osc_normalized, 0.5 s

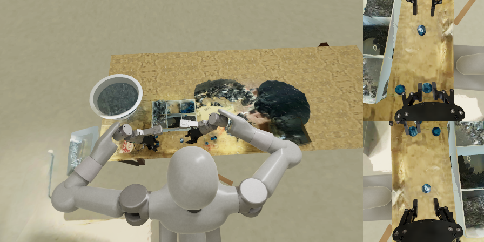R 368 -9 47, 0 57 -82, 100 0 0, 33. L 348 172 38, 7 -56 -83, -99 -13 1, 20. Camera -95 45 1158, 46 -2 -89, -5 -100 -1

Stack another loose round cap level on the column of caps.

[-0.028, -0.173, 0.013, 0.000, 0.000, 0.000, 0.06, 0.025, -0.146, 0.032, 0.000, 0.000, 0.000, 0.71]
